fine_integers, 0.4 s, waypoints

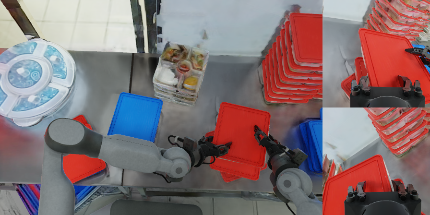R 515 -404 209, 79 8 -61, -27 -85 -45, 61. L 466 -254 200, 53 -64 -56, -45 -76 47, 68. Camera 117 -35 1261, 41 3 -91, 7 -100 0
51483,-40431,20876,-24955,6495,-11823,6081,46610,-25408,20001,22959,-3380,9149,6832

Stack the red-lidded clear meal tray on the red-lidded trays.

50094,-38880,19159,-24706,5941,-11503,5440,44584,-27771,18959,22690,-3591,9114,5435
